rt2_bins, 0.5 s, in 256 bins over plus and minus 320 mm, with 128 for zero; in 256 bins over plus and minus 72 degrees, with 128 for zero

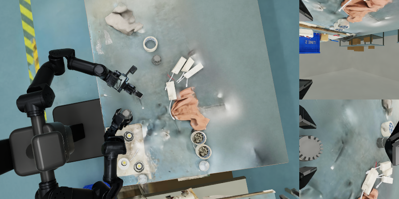R 375 85 75, 49 50 -71, 71 -70 0, 77. L 512 150 238, 71 -70 0, 0 0 100, 106. Camera 536 85 1464, 1 4 -100, 98 -20 0

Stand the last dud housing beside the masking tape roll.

0 121 101 155 128 128 128 0 128 128 128 128 128 128 1
